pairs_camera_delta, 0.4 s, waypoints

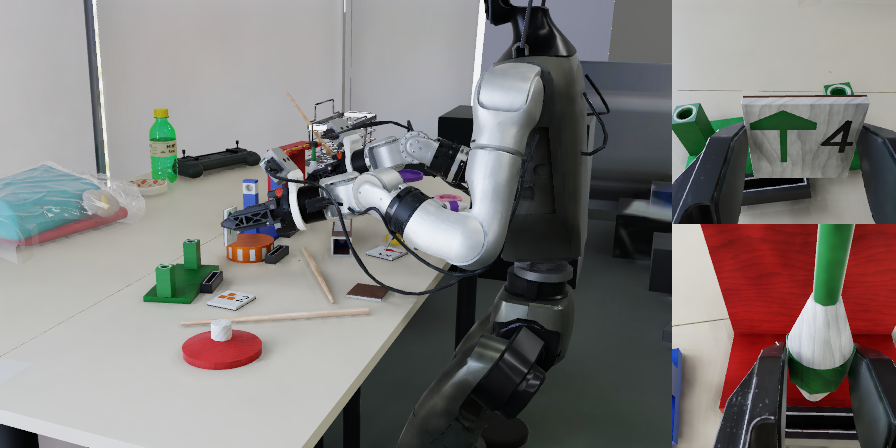R -39 -87 1518, -80 21 57, 52 -23 82, 25. L -144 -4 1141, -95 20 22, 20 -14 97, 45. Camera 400, 0 -96 -27

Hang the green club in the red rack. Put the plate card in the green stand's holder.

R: position x=+0 y=+0 z=+0 grip=-11 | L: position x=-18 y=+24 z=-13 rotation rx=-1.3 ry=-3.0 rz=-0.5 grip=-11
